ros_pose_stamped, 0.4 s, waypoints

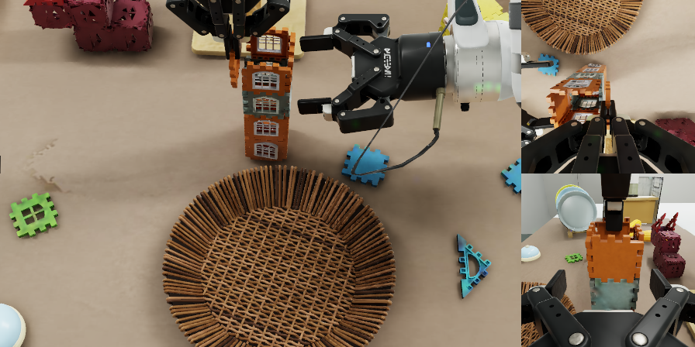R 539 -21 160, 2 98 -18, 100 -2 0, 87. L 548 54 198, -1 -3 -100, 5 100 -3, 6. Camera -7 2 867, 50 2 -86, 4 -100 0
right_pose: {position: {x: 0.5389, y: -0.0209, z: 0.1604}, orientation: {x: -0.547, y: -0.538, z: -0.457, w: 0.449}}
right_gripper: {position: 0.0868}
left_pose: {position: {x: 0.5479, y: 0.0538, z: 0.1982}, orientation: {x: -0.023, y: -1.000, z: 0.017, w: 0.003}}
left_gripper: {position: 0.0059}

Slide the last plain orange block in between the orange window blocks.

right_pose: {position: {x: 0.5460, y: 0.0038, z: 0.1557}, orientation: {x: -0.551, y: -0.533, z: -0.462, w: 0.447}}
right_gripper: {position: 0.0872}
left_pose: {position: {x: 0.5479, y: 0.0538, z: 0.1982}, orientation: {x: -0.023, y: -1.000, z: 0.018, w: 0.003}}
left_gripper: {position: 0.0002}
